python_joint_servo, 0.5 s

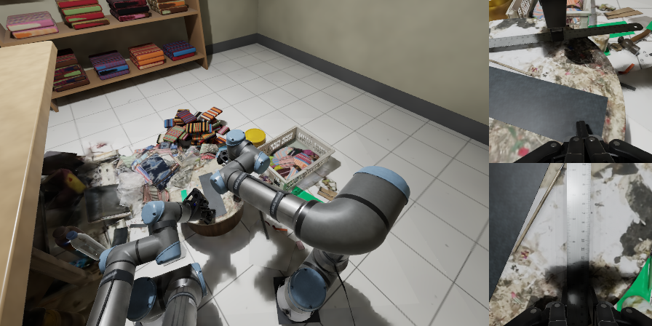R joints -49 -94 -109 -68 90 -5, 456 -56 35, 0 0 -100, 71 -70 0, 26. L joints -73 -50 -152 -51 53 64, 321 62 27, 39 -51 -77, -80 -60 -1, 0. Camera -118 -65 846, 66 -3 -75, -5 -100 0
right.servo_j([-0.858, -1.633, -1.897, -1.189, 1.575, -0.083])
right.gripper.move(0.026)
left.servo_j([-1.282, -0.870, -2.660, -0.888, 0.926, 1.112])
left.gripper.move(0.000)

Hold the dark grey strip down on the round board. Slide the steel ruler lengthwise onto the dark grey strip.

right.servo_j([-0.783, -1.637, -1.882, -1.198, 1.575, 0.193])
right.gripper.move(0.000)
left.servo_j([-1.281, -0.870, -2.661, -0.893, 0.928, 1.112])
